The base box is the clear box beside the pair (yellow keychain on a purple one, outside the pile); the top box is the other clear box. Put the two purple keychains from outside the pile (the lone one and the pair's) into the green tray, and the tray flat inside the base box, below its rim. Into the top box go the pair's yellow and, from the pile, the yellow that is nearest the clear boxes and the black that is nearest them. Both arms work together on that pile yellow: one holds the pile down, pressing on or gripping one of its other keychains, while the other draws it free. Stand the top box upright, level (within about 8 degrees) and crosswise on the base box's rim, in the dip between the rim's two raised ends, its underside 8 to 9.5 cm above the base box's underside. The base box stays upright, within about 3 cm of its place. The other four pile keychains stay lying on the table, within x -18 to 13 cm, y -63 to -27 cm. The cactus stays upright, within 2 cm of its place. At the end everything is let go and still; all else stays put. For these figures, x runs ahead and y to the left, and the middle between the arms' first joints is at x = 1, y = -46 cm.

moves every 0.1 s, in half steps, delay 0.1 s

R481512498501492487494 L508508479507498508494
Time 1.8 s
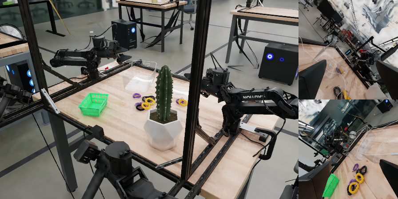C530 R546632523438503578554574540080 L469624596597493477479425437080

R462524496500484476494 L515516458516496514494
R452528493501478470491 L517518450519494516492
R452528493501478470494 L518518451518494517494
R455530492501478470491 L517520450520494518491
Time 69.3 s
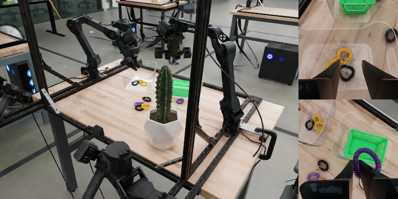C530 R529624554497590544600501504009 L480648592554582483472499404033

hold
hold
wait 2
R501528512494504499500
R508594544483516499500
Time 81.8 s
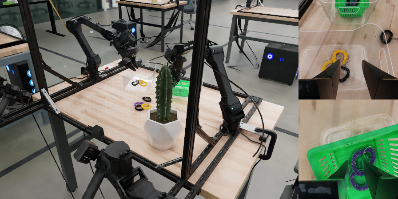C530 R533668568486599509550500587023 L478646586560579484472501404033

R505424494504502502500 L484490468501498487500
R504454495 L490494480501498494500
R513468482503506504500 L487492472502498492500
R520464467506510505500 L480488458502498486500
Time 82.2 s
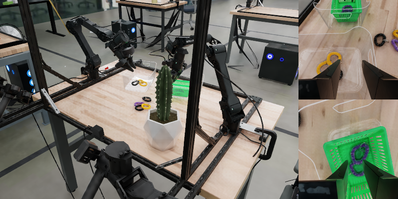C530 R534657566485598510551499586023 L475644581564575485472505404033

R528468458507512508500 L475486449502498481500
R529478456507514508500 L476486451501498483500
R533488454507514508500 L485492471502498490500
R531490453509514509500 L495496491
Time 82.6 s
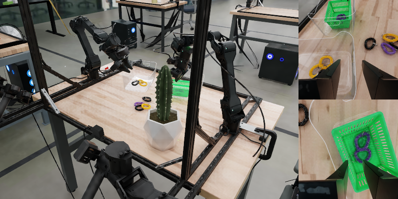C530 R540651557481597517559498581023 L471641572573567487475509404033

R533488454509514509500
R533488454509514509500
R533488454509514509500
R531490453507516508500
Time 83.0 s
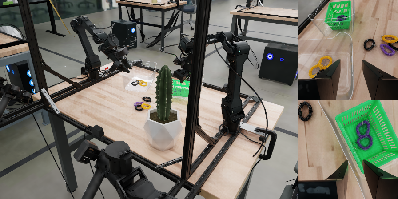C530 R546649548477594525567496575023 L471641572573567488475509404033

R530490454507516508500
R533490454509514509500
R533490454509514509500
R531490453509514509500
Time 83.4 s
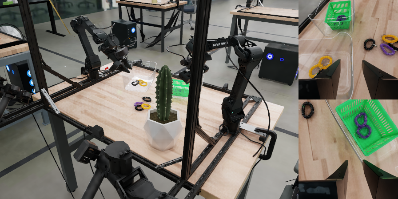C530 R552646538474591533574496567023 L471641572573567488475510404033

R533488454510516507500
R533488454510514507500
R532488455509514509500
R533490454507514508500
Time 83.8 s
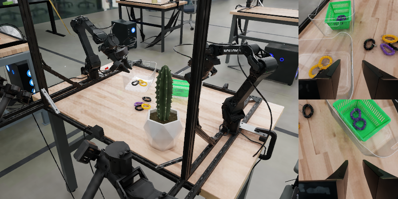C530 R559643529473586542580496559023 L471641572573567488475510404033

R520496472505510504500
R518494475505508504500
R519492474505508504500
R520494472505510504500
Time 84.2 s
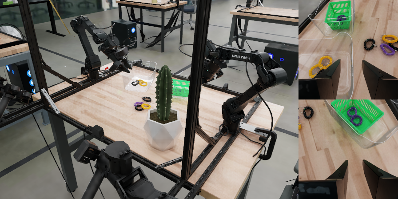C530 R563641523472584547584498554023 L471641572573567488475510404033

R512498484503506504500
R510498487503504504500
R509496485503504504500
R509496485
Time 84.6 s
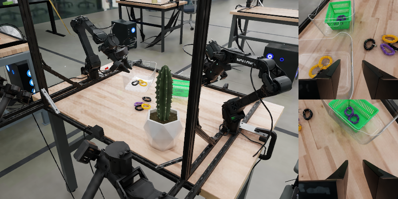C530 R565641520472582550586499551023 L471641572573567488475510404033

R508498488502504501500
R507498490
R506498492502504501500
R508500493
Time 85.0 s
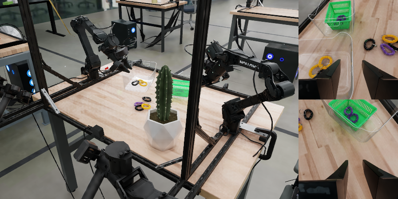C530 R566640518472581552587499549023 L471641572573567488475510404033

R506500492502502501500
R506500492
R504500495
hold
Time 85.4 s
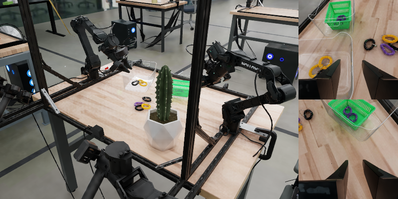C530 R567640516472580552588499548023 L471641572573567488475510404033

hold
hold
L510518498
L518538495500498500500
L520544496
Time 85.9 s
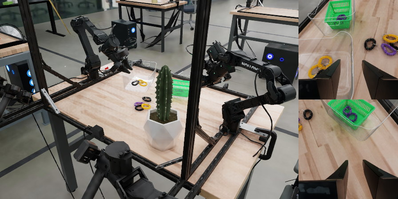C530 R567640516472580552588499548023 L473645572573567488476510404033

L518538495
L515534496
L512530497
L512528497
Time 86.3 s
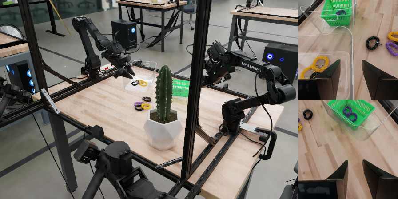C530 R567640516472580552588499548023 L476652571573567489476510403033

L512528497
L509518500
L502506501
L498500499500500500466
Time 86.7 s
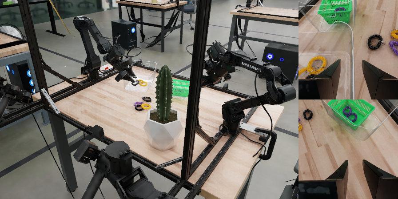C530 R567640516472580552588499548023 L477655571573567489476510403033

L500500500500500500466
L500500500498500499479
hold
hold
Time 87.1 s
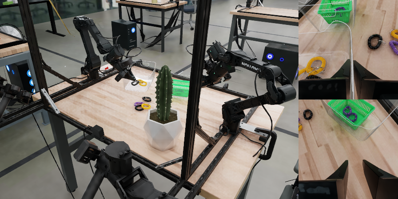C530 R567640516472580552588499548023 L477655571573567488476510403002

hold
L500480500
L499462502
L494440504
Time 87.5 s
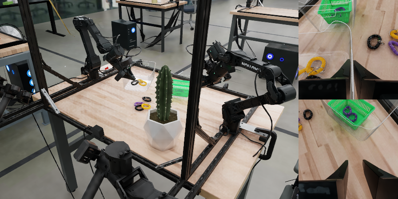C530 R567640516472580552588499548023 L477653571573568488476509403002

L488428507
L482420509
L482418509
L490450507
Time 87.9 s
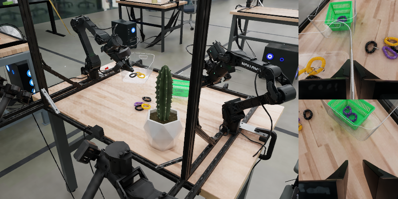C530 R567640516472580552588499548023 L474640572573568488476509403002

L496480503
hold
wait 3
L504496497
L511488492
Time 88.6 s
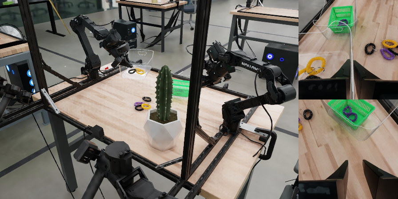C530 R567640516472581552588499548023 L473636573573567488476509403002

L523478484
L533470476
L544462468
L554458461500502500498
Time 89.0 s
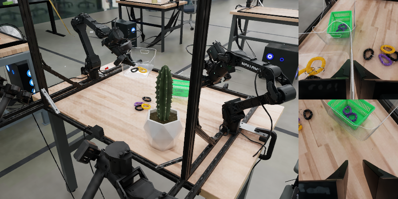C530 R567640516472581552588499548023 L480630568573567488476509403002

L563454455
L571456452
L577460448
L585464447500502500498
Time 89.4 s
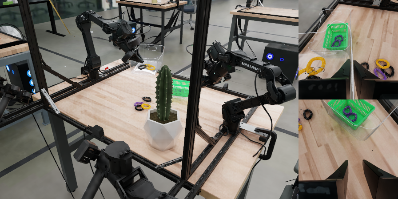C530 R567640516472581552588499548023 L494622558573567488476509403002

L589470447
L593478448
L592486450500502500498
L589494456
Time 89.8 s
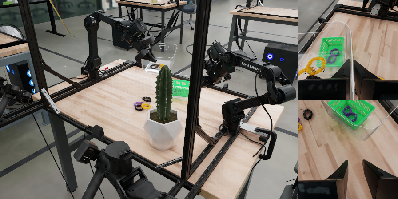C530 R567640516472581552588499548023 L512618548572568487475509404002

L585500460
L581506465500502500498
L573510470
L564514477
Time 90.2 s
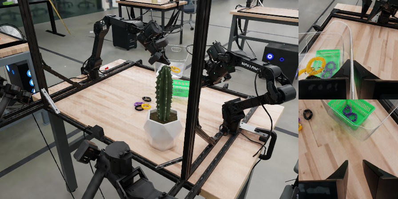C530 R567640516472581552588499548023 L528620541572568486473509404002

L553514481501502498498
L544512485
L533510491
L519506493
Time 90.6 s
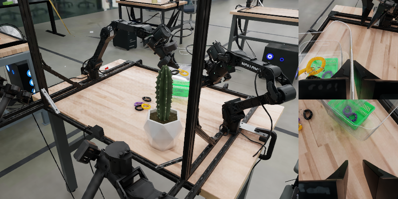C530 R567640516472581552588499548023 L537624538572568486473510404002

L506500496
hold
hold
hold
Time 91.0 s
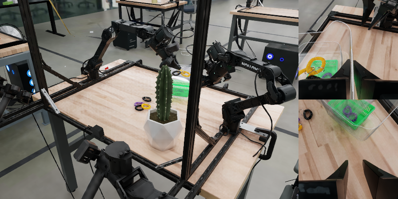C530 R567640516472581552588499548023 L538624538572568486473510404002

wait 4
L503516504
L503530504
L503536504
L501526503
L501516503
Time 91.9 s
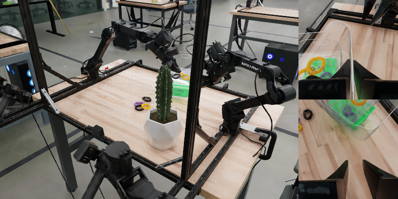C530 R567640516472581552588499548023 L539630538572568486473509404002

L500516500
L500516500
L500510500
L498508499
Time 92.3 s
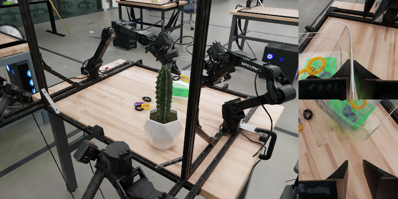C530 R567640516472581552588499548023 L539632538572568486473509404002

L498508499
L500512500
L500510500
L500510500
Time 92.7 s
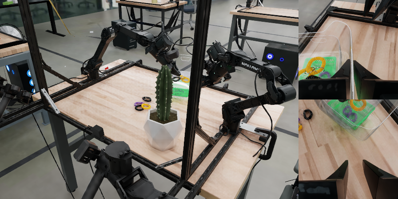C530 R567640516472581552588499548023 L539633538572568486473509404002

L500508500
L500506500
L499506502501500503528
L499506502501500503528
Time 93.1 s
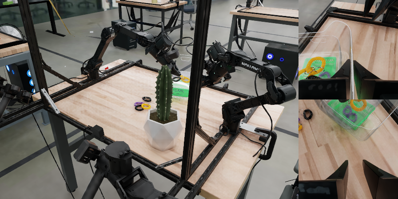C530 R567640516472581552588499548023 L539633538573567486473510404008

L498506499501500503521
L498506499
L498506499
L498504499
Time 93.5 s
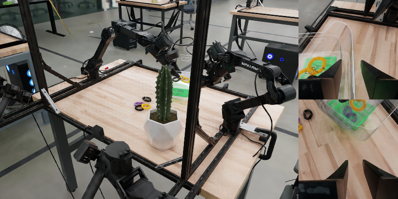C530 R567640516472581552588499548023 L539633538572568486473510404029

L500508500
L498508499
L500506500
L500506500
L499506502
L499506502
L498506499
L498504499
L498504499
L498504499
L500506500
L498504499
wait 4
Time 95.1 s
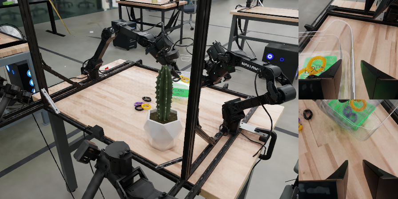C530 R567640516472581552588499548023 L539634539572568487473510404029

L489486504
L462450511
L428414522
L408396532
L411408535
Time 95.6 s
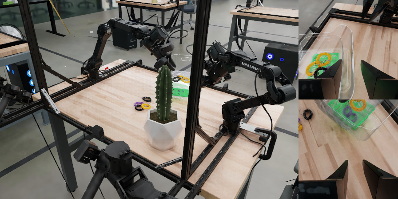C530 R567640516472581552588499548023 L529622541572568486472510404029

L436442528
L472478513
L495498502
hold
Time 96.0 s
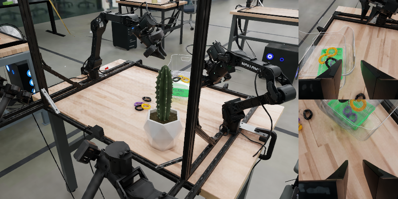C530 R567640516472581552588499548023 L519611546572568486472510404029

hold
hold
hold
hold
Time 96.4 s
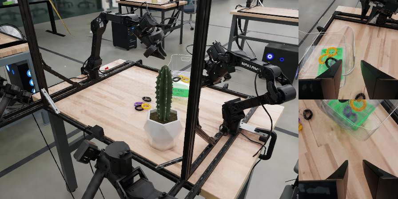C530 R567640516472581552588499548023 L519611546572568486473510404029

hold
hold
hold
hold
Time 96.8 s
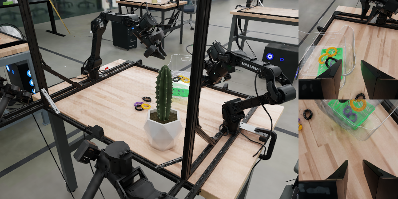C530 R567640516472581552588499548023 L519611546572568486473510404029

hold
hold
hold
hold
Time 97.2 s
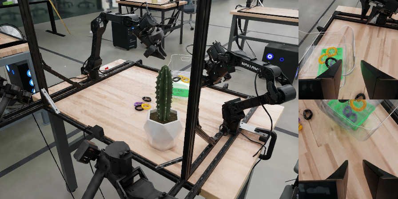C530 R567640516472581552588499548023 L519611546572568486473510404029

done
